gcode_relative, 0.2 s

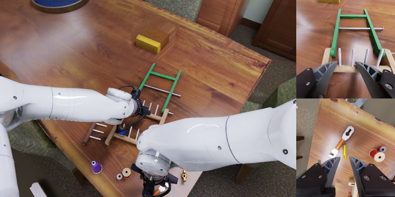R 271 45 54, 0 0 -100, 0 100 0, 23. L 556 200 36, 57 -4 -82, -7 -100 0, 46. Camera 84 6 804, 56 18 -81, 30 -95 0

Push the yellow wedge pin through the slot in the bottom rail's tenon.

T1 G91 G1 X0.9 Y0.3 Z-10.5 A0.1 B0.0 C0.5 S23.8
